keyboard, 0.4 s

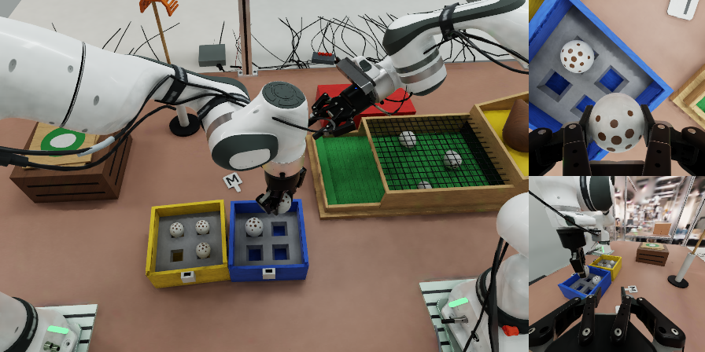R 123 640 632, -82 39 -42, -44 3 90, 45. L 40 704 442, 4 100 3, 72 -4 69, 49. Camera 869, 0 80 60, 100 0 0

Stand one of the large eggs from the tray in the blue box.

R> a42 r30 w34 k4 e25 l11 L> a1 f1 s1 x1
